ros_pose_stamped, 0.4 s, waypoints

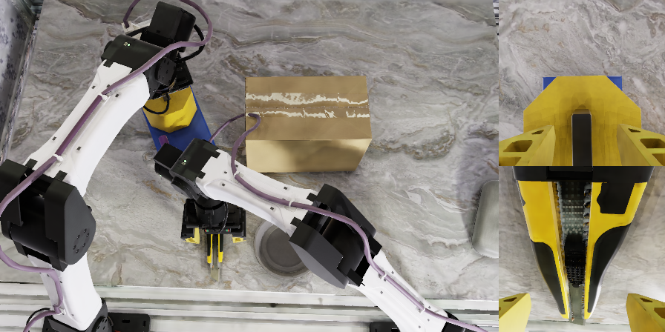R 182 91 24, -34 -1 -94, 5 -100 -1, 66. L 454 198 162, 44 19 -88, 42 -91 1, 41. Camera -3 -5 935, 35 3 -94, 4 -100 -2
right_pose: {position: {x: 0.1820, y: 0.0907, z: 0.0242}, orientation: {x: -0.985, y: -0.025, z: 0.174, w: 0.002}}
right_gripper: {position: 0.0657}
left_pose: {position: {x: 0.4536, y: 0.1984, z: 0.1624}, orientation: {x: -0.946, y: -0.207, z: -0.243, w: 0.049}}
left_gripper: {position: 0.0407}

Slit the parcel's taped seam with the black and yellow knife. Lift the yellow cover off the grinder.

right_pose: {position: {x: 0.1819, y: 0.0927, z: 0.0158}, orientation: {x: -0.986, y: -0.024, z: 0.166, w: 0.006}}
right_gripper: {position: 0.0651}
left_pose: {position: {x: 0.4488, y: 0.1991, z: 0.1439}, orientation: {x: -0.950, y: -0.206, z: -0.230, w: 0.054}}
left_gripper: {position: 0.0409}
